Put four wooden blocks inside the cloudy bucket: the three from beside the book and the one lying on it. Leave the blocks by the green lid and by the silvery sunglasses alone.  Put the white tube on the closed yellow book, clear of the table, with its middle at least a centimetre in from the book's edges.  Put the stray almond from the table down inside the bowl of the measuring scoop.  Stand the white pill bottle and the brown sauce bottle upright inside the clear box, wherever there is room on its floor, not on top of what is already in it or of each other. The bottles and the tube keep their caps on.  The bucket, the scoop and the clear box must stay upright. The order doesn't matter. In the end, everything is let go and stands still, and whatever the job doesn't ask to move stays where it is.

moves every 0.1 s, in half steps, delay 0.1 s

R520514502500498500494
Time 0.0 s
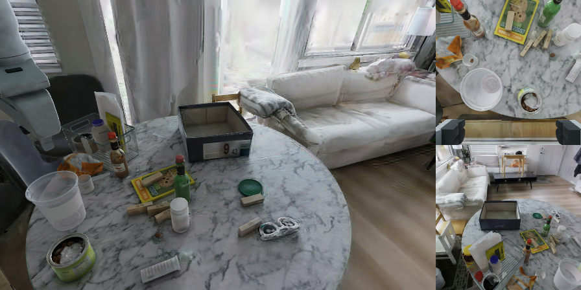C534 R406568346499600501580501440079e336485254

R538526502500498500494
R562544506
R581560505498496502500
R591572506494494501500
R571560505493494503500
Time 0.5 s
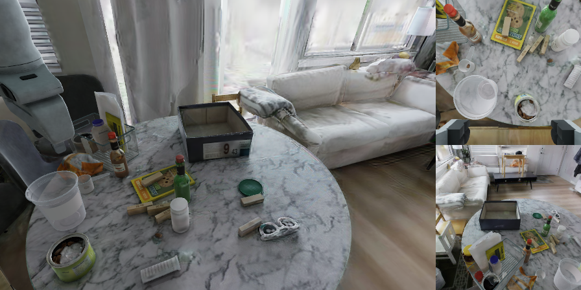C534 R413571347500600504580502440070e339483257

R574558510493494503500
R577556513494494501500
R588560511494492499500
R574552508494494499500
R578556509494494501500
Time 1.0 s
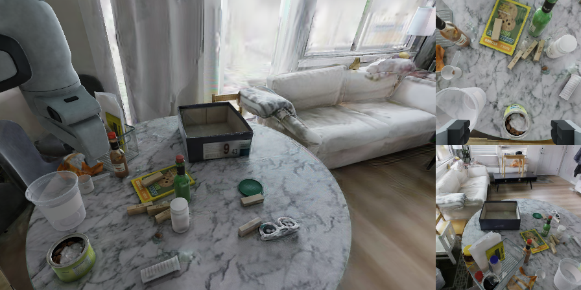C534 R426581347500600503581502442070e350479269

R582558510494494501500
R590564510494492499500
R574554508494494499500
R576558509494494501500
R580560509494492501500
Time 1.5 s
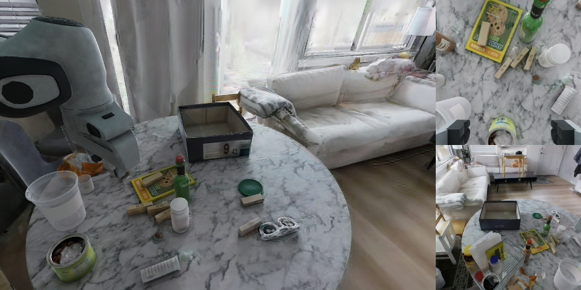C534 R437588348500600503583502444070e360478279

R588564511496492501500
R574556508496494501500
R576560510
R579564513498496502500
R585568515
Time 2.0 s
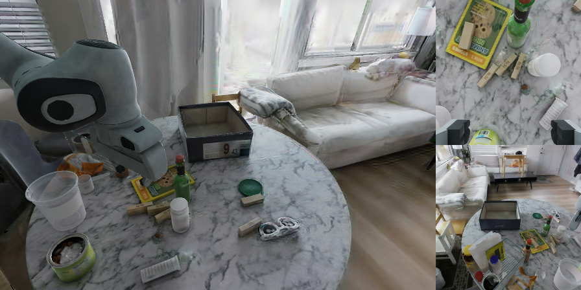C534 R450597349501600500585500447070e371480291

R571558512
R571560512500496502500
R569556513
R565552512
R561550511
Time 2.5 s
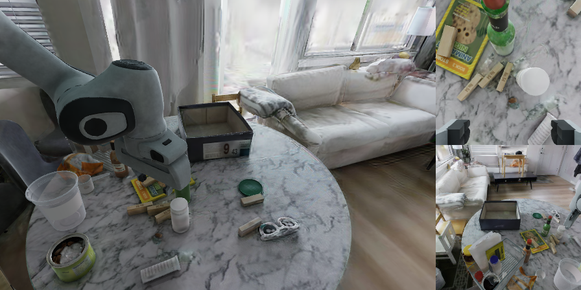C534 R461604350501600500585500448070e380483299

R553546510500496502500
R537536508
R531530507
R527526508
R525526508
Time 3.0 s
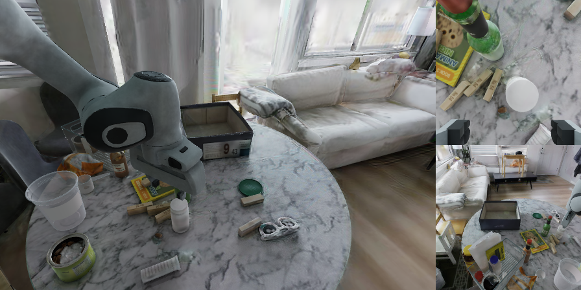C534 R467609351500600499586499449070e386487304

R525526506
R525528506
R527530506
R525528508
R519526508
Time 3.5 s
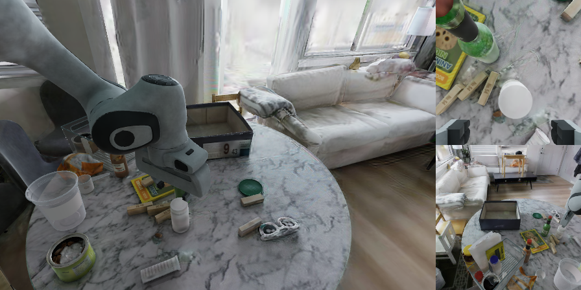C534 R471611351500600499586499449070e388488306

R515522507
R511518506
R509516506
R507516506
R507516506
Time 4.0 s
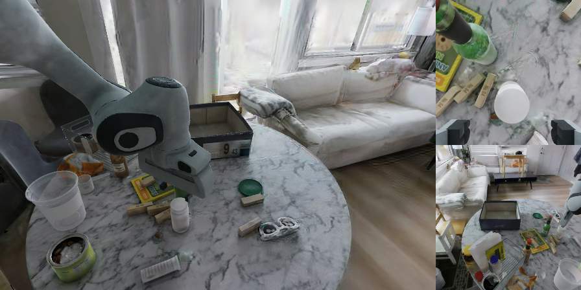C534 R472611351500600499586499449070e390489307

R507516506
R505514505
R505512505
R505510505
R505510505
R505510505
R503510505
R503510505
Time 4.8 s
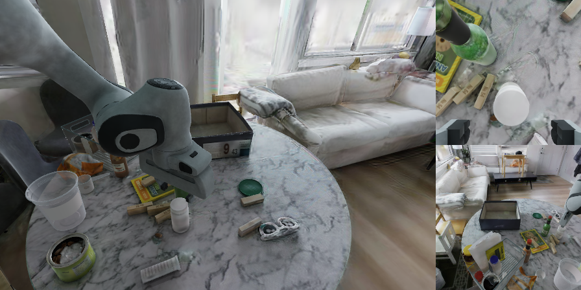C534 R472612351500600500586500449070e390489307

R503510503
R503508503
R503508503
R503508503
R503508503
R503506503
R503506503
R503506503
R502506502
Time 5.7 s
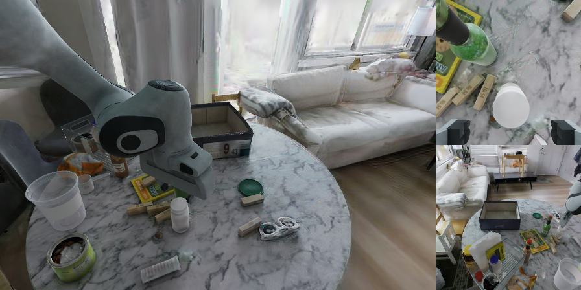C534 R472613351500600500586500450070e391490308

R502504502
R502504502
R502510502
R502516502
R502518500
R502522500
R502522500
R503520503
R503520503
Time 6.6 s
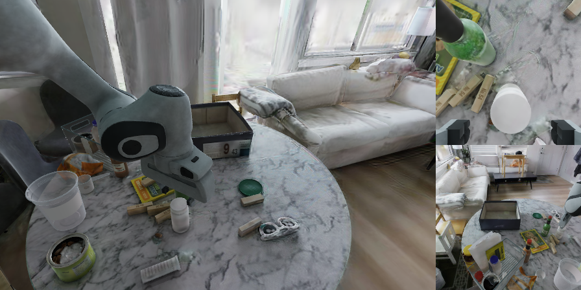C534 R473616351500600500586500450070e392491309

R503520503
R502518502
R502520502
R502520502
R502518502
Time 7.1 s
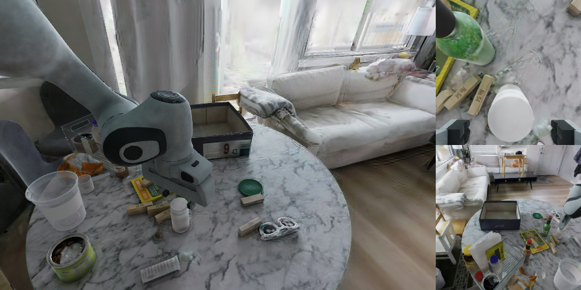C534 R473619351500600500586500450070e393492310

R503520503
R503520503
R503518503
R502520502
R502520502
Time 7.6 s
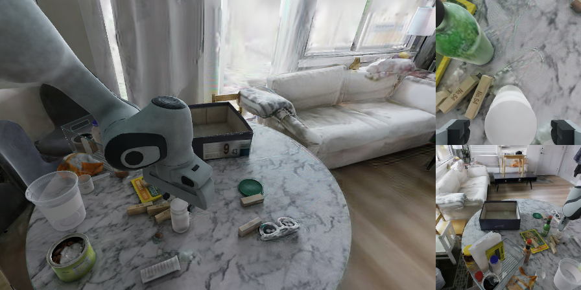C534 R473622351500600500586500450070e395494311

R502518502
R502514502
R503508503
R503504503
R502502502
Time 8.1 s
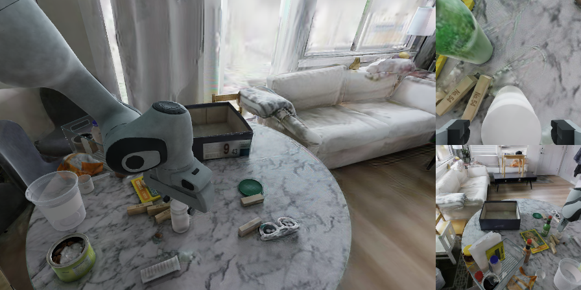C534 R473624351500600500586500450070e396495312

hold
hold
hold
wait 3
R502502500500502500495
R502502500500502500495
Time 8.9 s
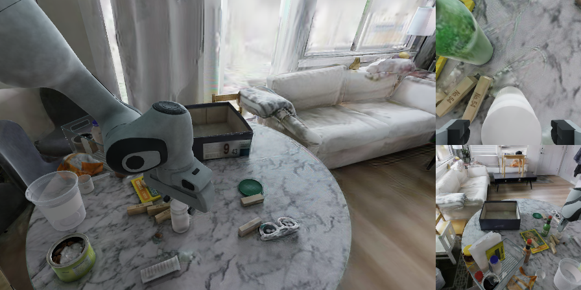C534 R473624352500600500586500450070e396495312

R502502500500500500492
R502500500500500500492
R500500500500500500492
R500500500500500500492
R500500500500500500492
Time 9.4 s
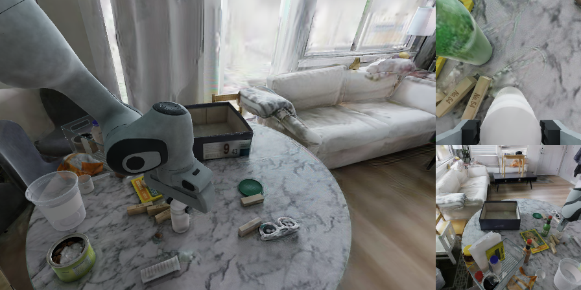C534 R473624352500600500586500449049e396495312

R500500500500500500492
R500500500500500500492
R500500500500500500495
R500500500500500500506
R500476502
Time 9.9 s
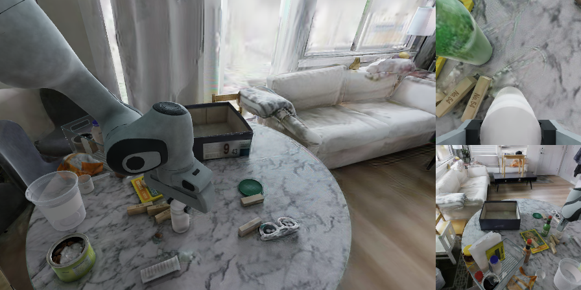C534 R473624352500600500586500449045e396495312

R500454502
R495412505
R487374505498498500500
R471342512
R458326515496496499500
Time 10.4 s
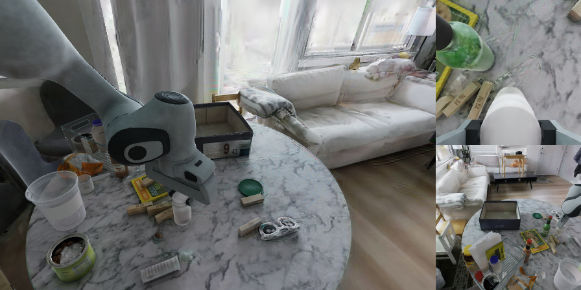C534 R474616354500600502587501450045e393492310

R440328524
R428340529
R415362541494500499500
R407378549494498499500
R409408552492498498500
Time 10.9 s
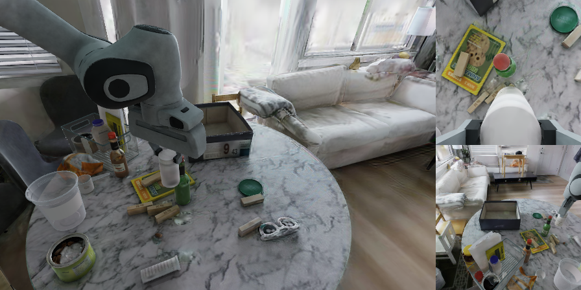C534 R465588363499600503588502453045e380483300

R414428547492500498500
R421442542492502498500
R447460519493502496500
R449466519491502496500
R443466524491502496500
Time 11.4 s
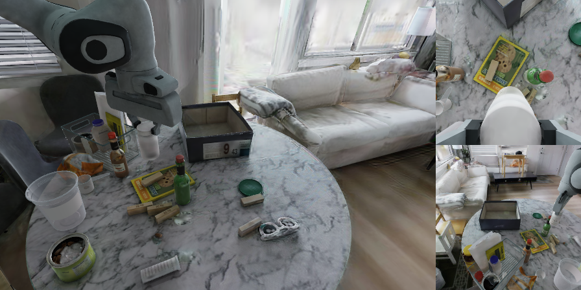C534 R451578375498600504590503456045e373481297

R433464534491502496500
R443468524493502496500
R441470526493502494500
R439472527493502494500
R431474534491502494500
